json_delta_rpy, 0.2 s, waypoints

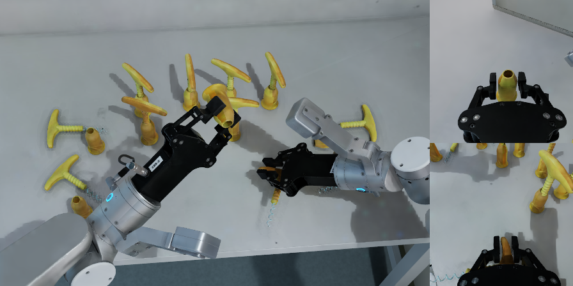R 596 -98 57, 34 74 -57, 91 -41 0, 16. L 536 -14 302, 52 -70 49, 9 -53 -84, 29. Camera 149 1 870, 52 -1 -85, -1 -100 1

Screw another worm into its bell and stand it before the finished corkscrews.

{"right": {"position": {"x": -4.1, "y": 4.1, "z": 1.7}, "rotation": {"roll": 0.0, "pitch": 0.1, "yaw": -14.0}, "grip": 0.00}, "left": {"position": {"x": 18.2, "y": 16.3, "z": 39.5}, "rotation": {"roll": 4.6, "pitch": -14.5, "yaw": -0.1}, "grip": 0.00}}
